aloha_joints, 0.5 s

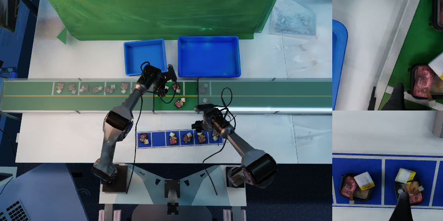R joints 34 86 -53 0 61 27, 213 -157 92, -2 -1 -100, 12 -99 1, 54. L joints -28 128 -109 -6 68 45, 423 58 67, 7 -14 -99, -94 -34 -1, 60. Camera 13 2 1231, 24 3 -97, 2 -100 -2
[-0.482, 2.239, -1.910, -0.104, 1.185, 0.786, 0.60, 0.585, 1.502, -0.923, 0.006, 1.062, 0.472, 0.54]

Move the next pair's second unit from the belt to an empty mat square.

[-0.492, 2.282, -1.900, -0.099, 1.147, 0.776, 0.61, 0.585, 1.502, -0.923, 0.006, 1.062, 0.472, 0.54]
